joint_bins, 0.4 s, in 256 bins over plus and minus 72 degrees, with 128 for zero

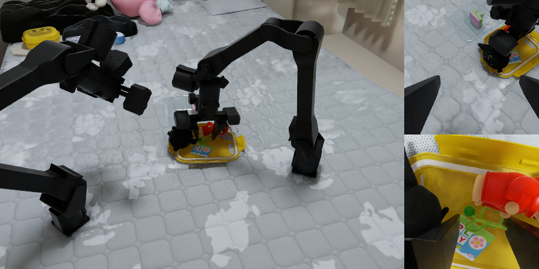R joints -4 99 59 -46 -3 52, 194 -81 26, 1 7 -100, -7 -100 -7, 45. L joints 6 48 53 -52 -1 0, 164 126 216, 45 -50 -74, -75 -67 -1, 86. Camera -574 164 680, 75 -23 -62, -29 -96 0

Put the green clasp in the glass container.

128 128 127 129 128 128 116 128 128 128 128 128 128 255
